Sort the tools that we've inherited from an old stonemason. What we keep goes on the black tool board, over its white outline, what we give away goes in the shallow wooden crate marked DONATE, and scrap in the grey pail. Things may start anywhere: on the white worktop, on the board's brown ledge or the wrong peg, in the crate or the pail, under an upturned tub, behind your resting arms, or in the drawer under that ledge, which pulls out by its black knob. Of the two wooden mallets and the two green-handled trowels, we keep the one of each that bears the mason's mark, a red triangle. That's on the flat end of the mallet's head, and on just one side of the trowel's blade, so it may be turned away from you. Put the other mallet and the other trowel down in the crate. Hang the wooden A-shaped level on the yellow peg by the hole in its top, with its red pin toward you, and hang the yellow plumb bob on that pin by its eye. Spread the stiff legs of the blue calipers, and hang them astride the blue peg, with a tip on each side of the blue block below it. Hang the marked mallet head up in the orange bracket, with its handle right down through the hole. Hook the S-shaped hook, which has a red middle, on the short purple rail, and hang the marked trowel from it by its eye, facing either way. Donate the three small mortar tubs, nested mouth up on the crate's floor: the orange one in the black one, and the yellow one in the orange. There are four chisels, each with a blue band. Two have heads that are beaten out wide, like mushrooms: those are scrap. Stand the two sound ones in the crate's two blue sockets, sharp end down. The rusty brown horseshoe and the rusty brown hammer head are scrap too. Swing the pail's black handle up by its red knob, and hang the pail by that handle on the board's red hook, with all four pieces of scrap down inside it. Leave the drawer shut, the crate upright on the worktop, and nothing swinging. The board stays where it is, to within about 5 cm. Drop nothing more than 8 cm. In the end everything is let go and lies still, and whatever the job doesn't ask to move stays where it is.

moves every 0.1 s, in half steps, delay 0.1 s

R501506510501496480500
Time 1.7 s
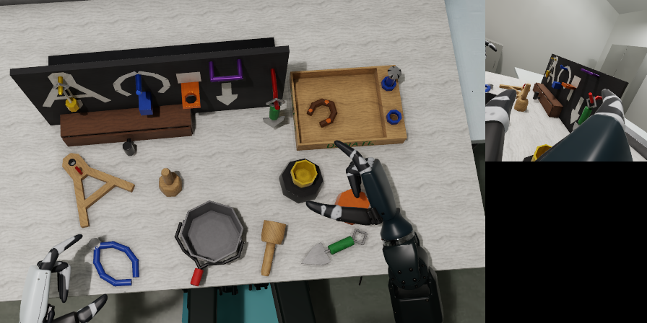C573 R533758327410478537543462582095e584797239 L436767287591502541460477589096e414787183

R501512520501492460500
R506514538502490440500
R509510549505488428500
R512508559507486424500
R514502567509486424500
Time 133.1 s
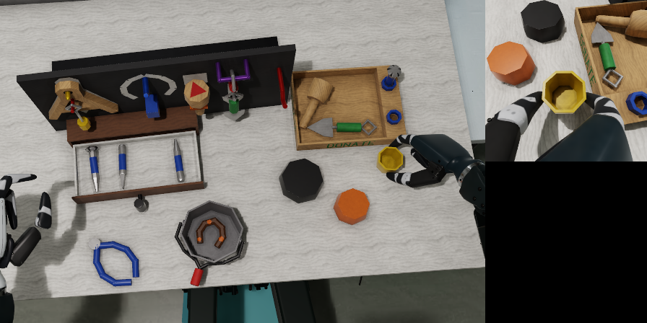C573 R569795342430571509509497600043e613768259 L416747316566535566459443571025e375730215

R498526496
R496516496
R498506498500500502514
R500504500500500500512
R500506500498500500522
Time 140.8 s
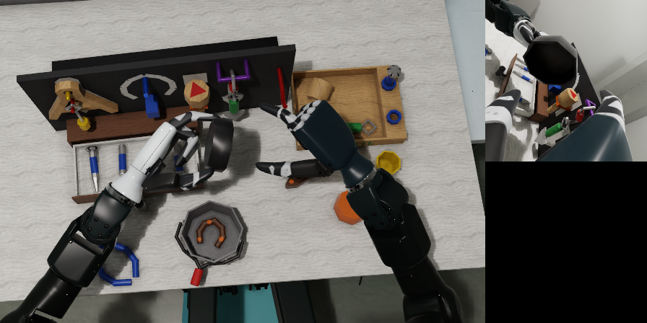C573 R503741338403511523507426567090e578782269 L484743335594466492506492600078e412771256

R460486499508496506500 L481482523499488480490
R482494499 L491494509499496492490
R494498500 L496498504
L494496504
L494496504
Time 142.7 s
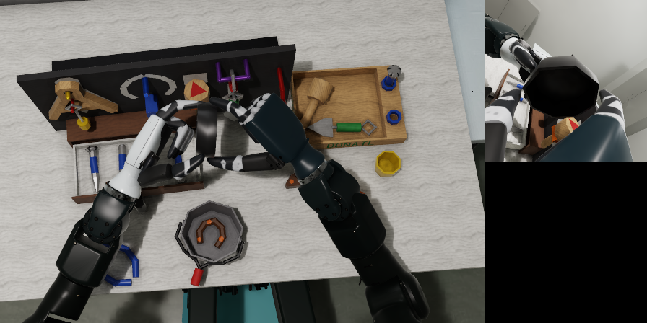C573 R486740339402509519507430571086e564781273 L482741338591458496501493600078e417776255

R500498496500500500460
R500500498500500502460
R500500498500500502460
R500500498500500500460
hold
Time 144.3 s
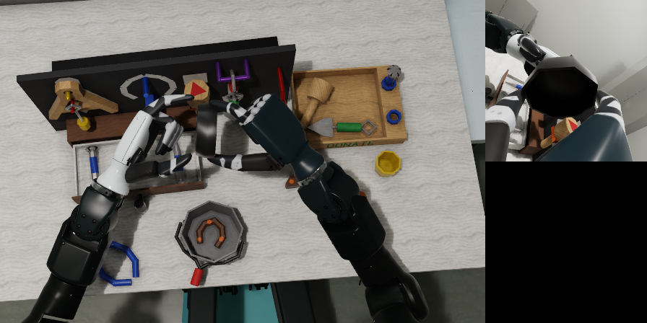C573 R486741337402513517504431572080e568779274 L475737338591458497501493600087e416776254

R571528456497488452490 L478484501
R597536460498488438490 L492492499e504504500
R619540485500492430490 Le510508501
R628536506502496430490
R630538532504502430490
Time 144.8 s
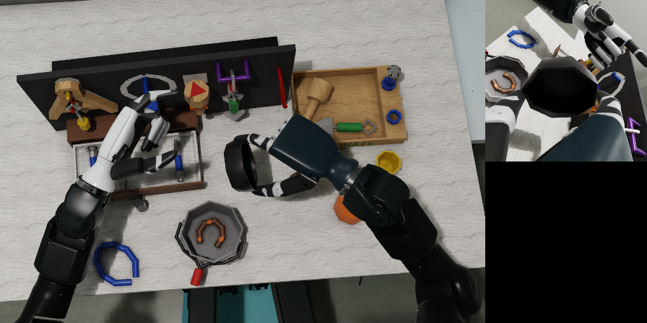C573 R503751328416554505467441574080e585771276 L472734338591458496500493600087e414775254

R627538548504504432490
R618538566504508436490
R612536575504510438490
R601536582504514442490
R591536588505516446490
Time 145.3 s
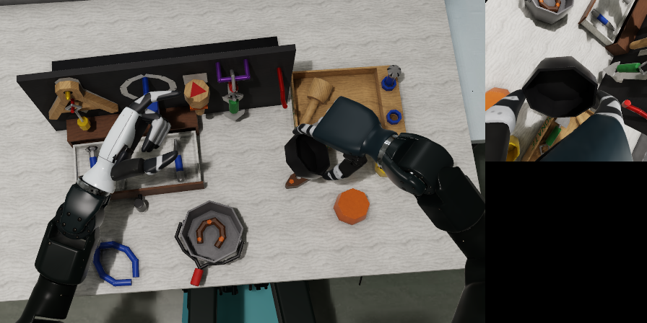C573 R532766341462592507442471576080e599750282 L472734338591458496501493600087e415775254

R576536593505516450490e486428533
R566540594503516454490e470430536
R560536602507518456490 Le510508501
R549534605507520458490 Le510508501
R524536590504516466490
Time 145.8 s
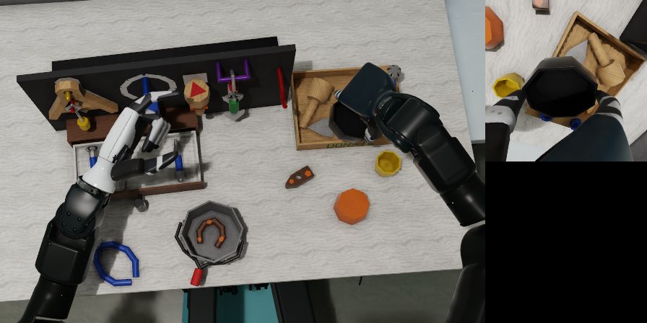C573 R553780364505599512448493585080e591738290 L473734338591458496501493600087e415775254

R507534579504514472490
R496524562503510480490
R491518548503508486490e408472524
R484504525502502494490e443478514
R487492511
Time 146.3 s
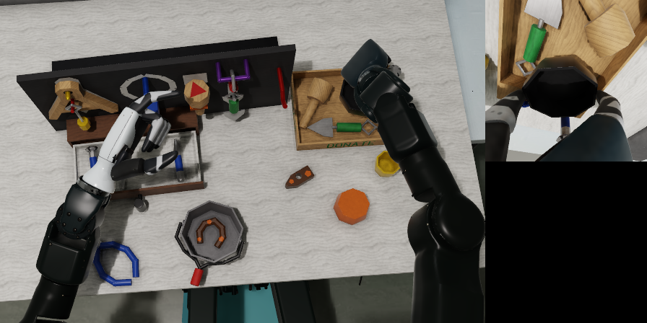C573 R556788377524596511455501590080e573734296 L472734338591458496501493600087e416776254

R490490505
R498496504
R500496502
R500496502
hold
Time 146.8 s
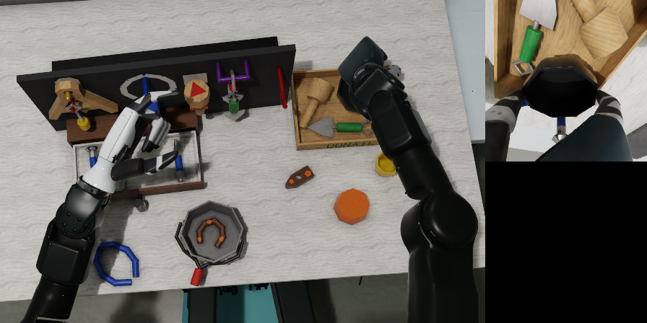C573 R555787377523597512455499589080e571734297 L472734338591458496501493600087e416776254

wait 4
R498508502500502500490
R500518502500504500490
R500526500502506500490
R496530498
R500536496500504498490
R502536498
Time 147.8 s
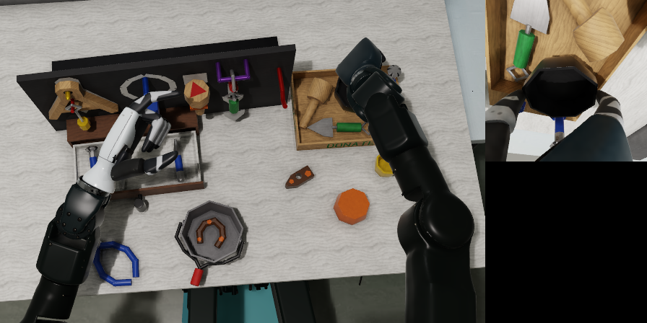C573 R554790378522597513458497591080e570735296 L472734338591458496501493600087e416776254

R500534498500504498490
R500532498500506500490
R500522496
R502514496
R504508498500500498514
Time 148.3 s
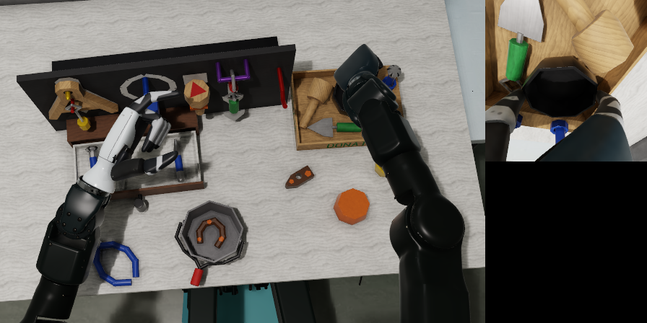C573 R554795378522597513461497592080e568738296 L472734338591458496501493600087e416776254

R506506500500500498509
R508504502500500498518
R508504504500500498512
R506504502500500498508
hold
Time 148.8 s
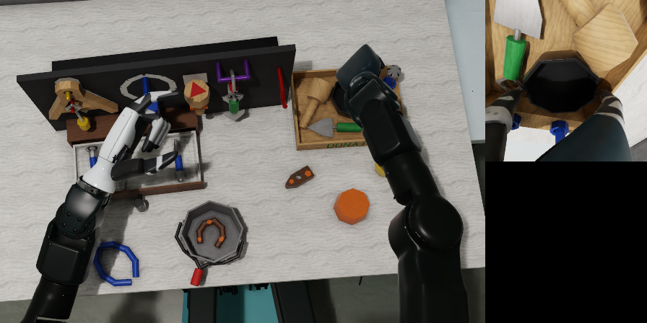C573 R555796379522597513461496592089e567738296 L472734338591458496501493600087e416776254

hold
hold
R500490498 L508502497507508516500
R496476498 L516506493514514531500
R494452498 L533508492521520545500
R500432500 L551514489527524554500
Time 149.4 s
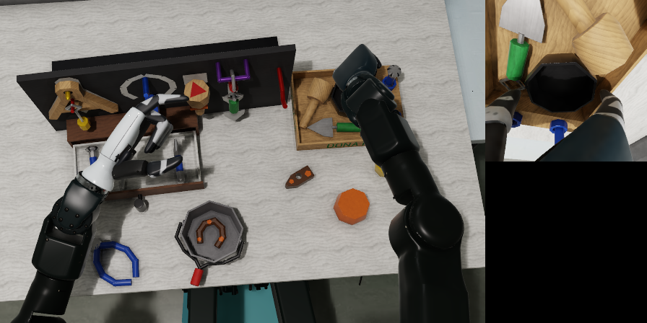C573 R554793378524596513459498591090e572738295 L476737336596476485512486598087e415771258

R509410481515504523500 L575520485531528556500e515454555
R521394459527504544500 L589524484533528554500e530460558
R559400428535506556500 L603528480535528552500
R592410406536510564500 L614534477537528552500
R603422386538510569500 L618538475537528550500
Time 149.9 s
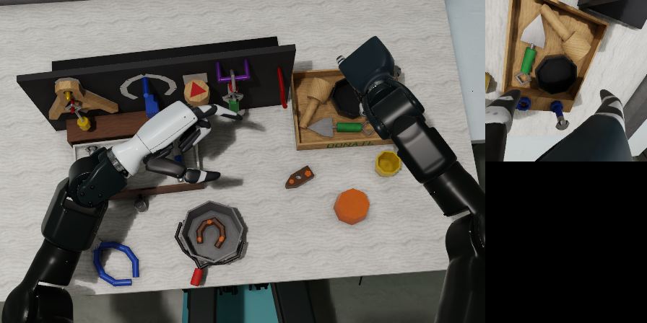C573 R550771372496595530464471589090e592738288 L495746332591526467539475588087e418762268

R608432377540510569500 L622542476537528550500
R612456373534512562500 L622546474539526551496
R606482376528510558500 L622546474541526549500e579468547
R591496384526508558500 L618550471543526549500
R583500385526508560500e539598330 L618552469543526549500
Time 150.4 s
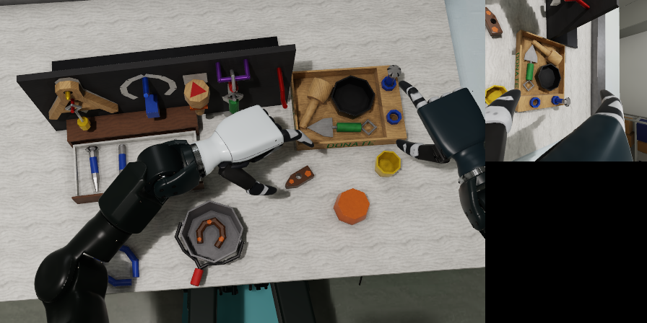C573 R568747346446556562501426568090e624753254 L524761327557577471569473567087e435754280

R571504396524508560500e508604346 L608558471543524549500
R558506405524506562500 L604560472545524547500
R540524430515504549500 L586558477541520543500e577450525
R525530455508504535500 L573554479538518538500e569448520
R511520479503502518500 L547542491534514532500
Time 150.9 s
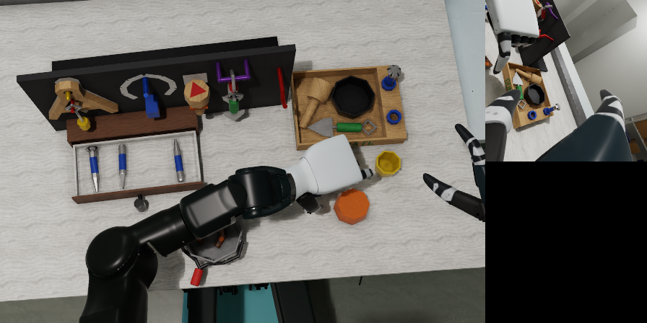C573 R579743329433516573535421550090e626769230 L546777322519598498588484545087e453747286

R505512490499500508500 L532530494527512524500
R502506496 L518516495513506513500
L508504499504502504500e510486505
Le500486504
L498498506
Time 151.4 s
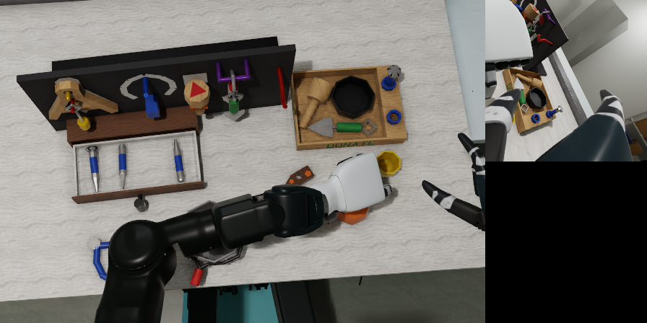C573 R580744328432514572537422550090e624773227 L551781321509599509591488539087e460743287

L496500506
L498500504
hold
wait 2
L500520502
L502542502
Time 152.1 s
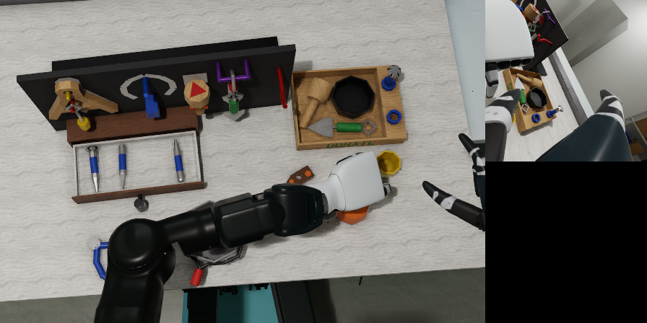C573 R580744327432514572538422550090e624773227 L551781322509599509591488539087e460743287

L502560500
L504568494
L504562494e508512495
L502556494e508506497
L498548500
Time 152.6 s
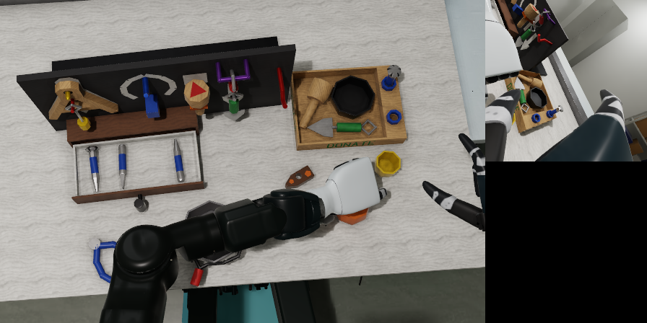C573 R580744327432514572538422550090e624773227 L551793322509599509591488540087e462747286

L502542500
L502526498500500500488
L502514492498500500488
L502504494500500500481e502486504
L502504494500500500486e504482506
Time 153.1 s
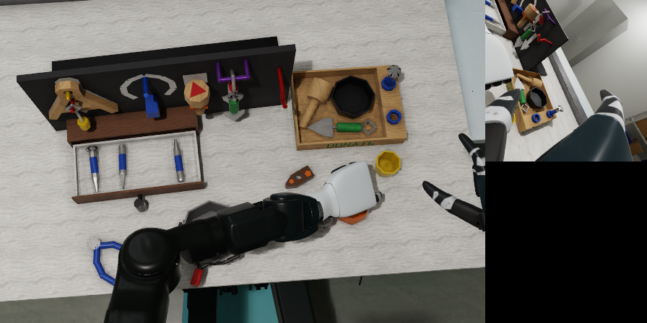C573 R580744327432514572538422550090e624773227 L551799323509599508591488541072e463748285

L500502498502502502460
L500500498502502502460
L500500498500502500460
L500502498500502500460
hold
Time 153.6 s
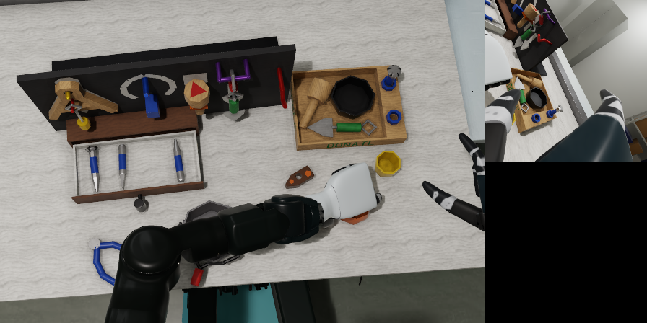C573 R580744327432514572538422550090e624773227 L551800322509599509591488540063e463747286

hold
hold
hold
hold
hold
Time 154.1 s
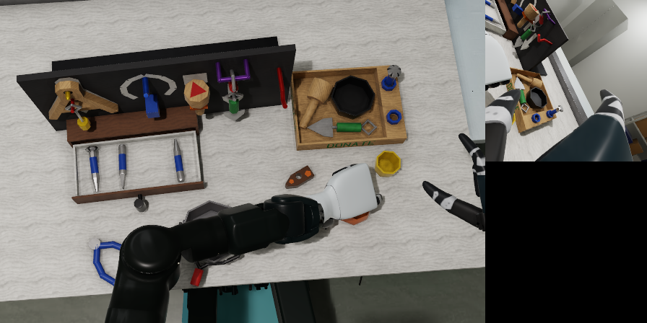C573 R580744327432514572538422550090e624773227 L551800322509599509591488539063e463746286

L500484500
L500468498
L491446489491494485490
L481432483482486471490
L459426483473480458490
L443430482467476450490
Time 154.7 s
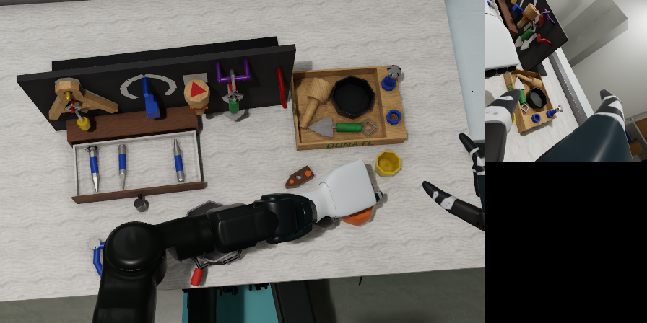C573 R580744327432514572538422550090e624773227 L550789319521598501587480545063e455746286

L432434492465474446490
L426440495465474444490
R474496504498492498500 L421448507463472444490
R447494509498486494500 L417452513463472446490
R409482514499478490500 L414458523463472446490
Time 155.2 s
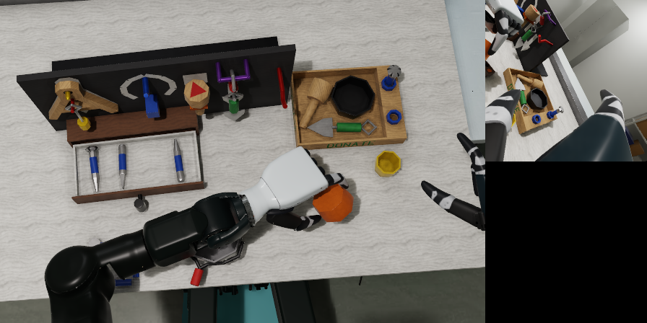C573 R578744328431515571536422551090e624773229 L535771318565574483561462570063e433757278

R387470517501472488500 L414460529463474446490
R373458518503472488500 L416468537463474446490
R368456522505474490500e447504607 L419470541465474448490
R362458521504474492500e433506610 L423472549465474448490
R358462521504474494500 L427472554465474446490
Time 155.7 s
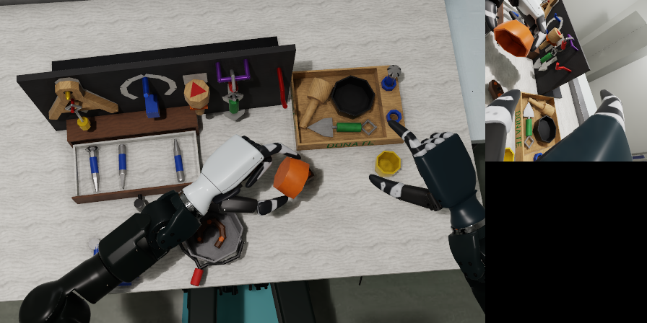C573 R548741332419525553515421560090e616771249 L515759327596525484523469592063e423769265

R360472521502474494500 L436478556467476450490
R364480522502474492500 L451482551471478454490
R380494523502478494500 L465486540478484465490
R395502519502480494500e424504559 L476490533482488473490
R419508513502484496500e437506542 L489496519489492485490
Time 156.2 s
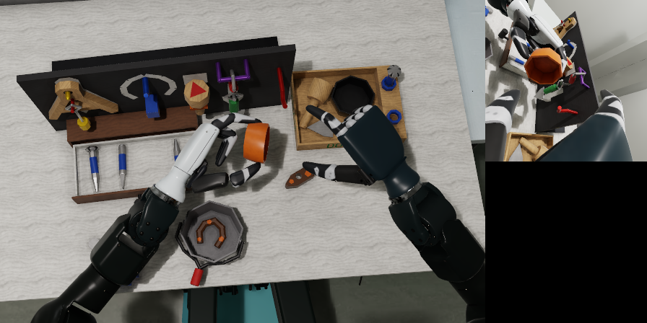C573 R521741338413531538498421561090e602771267 L503753338599488498500486599063e424776260

R435510510500486498500 L496502508496496496490e512512495
R464506506500492498500 L500504500
R486498503
R496496500 L502504498
L502504498
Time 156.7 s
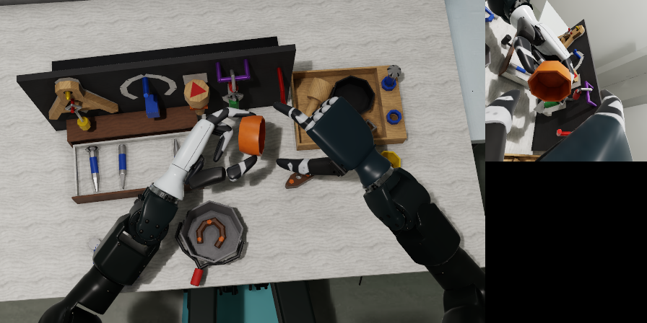C573 R513743339411532532494421562090e595771271 L502753339599485501497488599063e426777259

hold
hold
hold
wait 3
R490518503504500502500
R484536507508498506500
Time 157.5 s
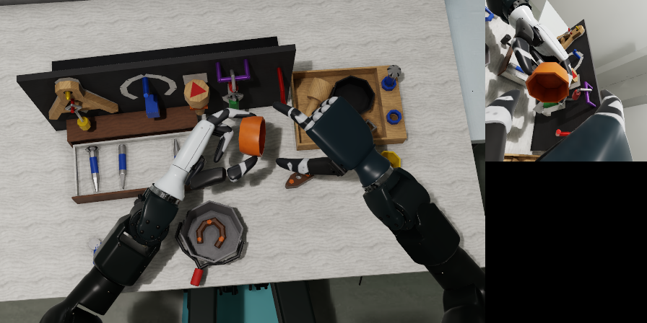C573 R512742339411531533494419559090e594772271 L502753339599486501497488599063e426778259

R476546506504498506500
R473546508
R471530508
R469522508
R482512501498498500486
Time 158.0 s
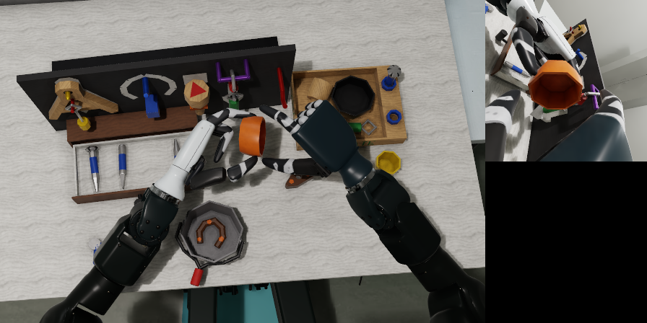C573 R507750341410528533496418557090e590776271 L502753339599486501497488599063e426778259

R490504493498498500486
R496500494500500500476
R498502494500500500483
R500504496498500500460
R502504500498502500460
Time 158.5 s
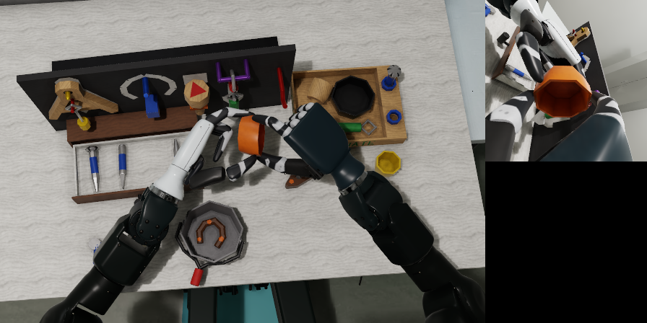C573 R504751340410528532495418557063e588777271 L502753339599485501497488599063e426778259

R502502500498502500460
R502502500498500502460
R502502500498500502460
R502504500
hold
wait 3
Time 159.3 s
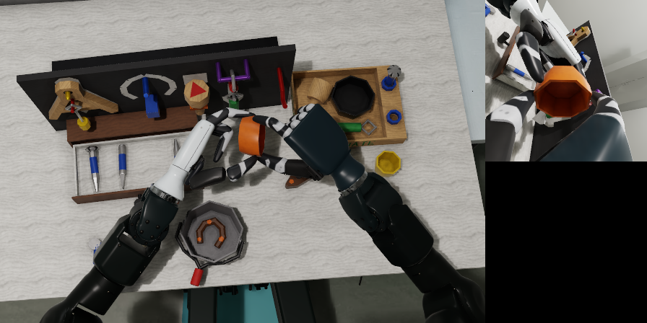C573 R505751340410528532495418557063e588777270 L502753339599485501497488599063e426778259

L498500502500500500514
L500500502500500500509
L500500500500500500518
L500500500500500500513
L492492501500500500508
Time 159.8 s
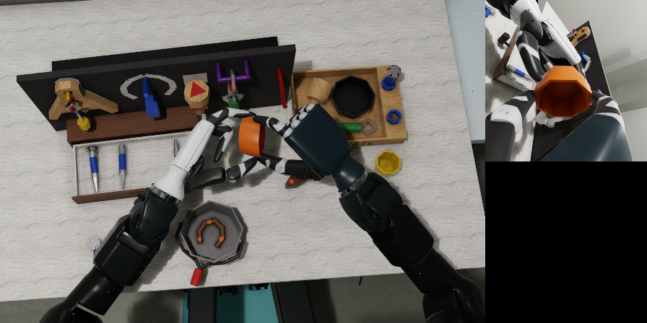C573 R505751339410528532495418558063e588777270 L502753339599485501497488599069e426778259

L484486501
L472476500
L464468502
R514508495495506484490 L464466502
R531516490490510467490 L466470502
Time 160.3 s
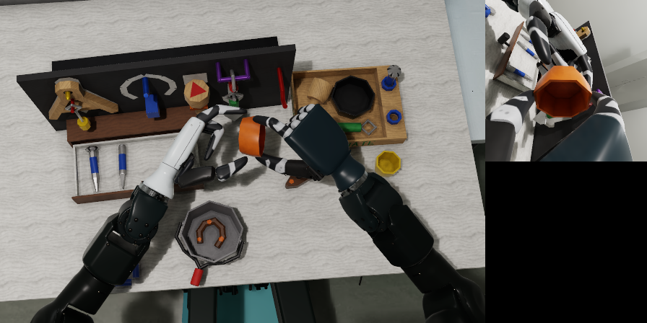C573 R505752339410530532494419559063e589776271 L497749339599485501498489599071e423776259

R558518496485514451490 L480482501
R578518509484518441490 L490492501
R594516532484520437490
R599514546484520437490e528418540
R604516569484522437490e507422545
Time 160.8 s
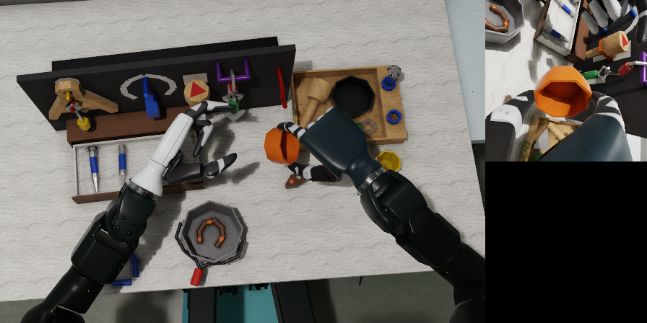C573 R520762340438571532471441575063e598764275 L494746339599486501497488599071e420774259

R597520578484520441490
R589526586484518441490
R584528591484518443490
R572530597485518447490
R558534596485518449490
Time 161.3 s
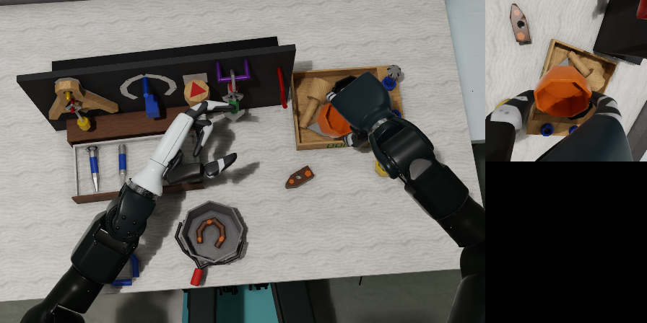C573 R546775361492597521462477590063e593746287 L494746339599486501497488599072e420774259

R535536582485514455490
R520534571486510463490
R500524556492506473490
R493518544493506480490
R486506525499502490490
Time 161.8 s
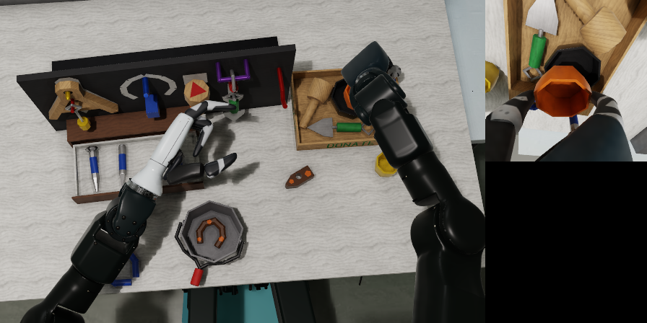C573 R556786376523597509468499595063e574737295 L494746339599486501497488599072e420774259

R483494509
R488492503
R500494502
R504496502
R502496502
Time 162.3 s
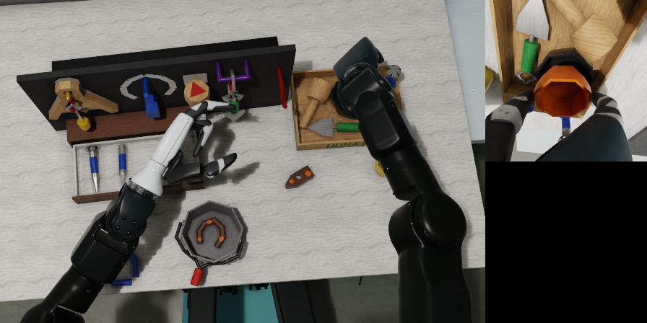C573 R553786377524597509467499594063e567735297 L494746339599486501497488599072e420774259

R502496502
R502498502
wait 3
R502508500502496496490
R502516502504490494490
R500526502504492496490
R504534496
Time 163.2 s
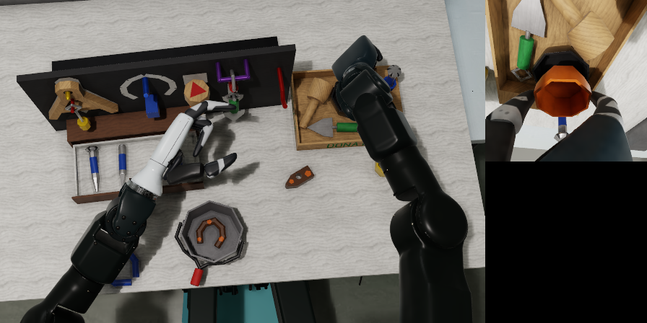C573 R553787378526596513463497593063e568736296 L494746339599486501497488599072e420774259

R502534496
R500532496
R498522496
R496514498
R498508500500498500514
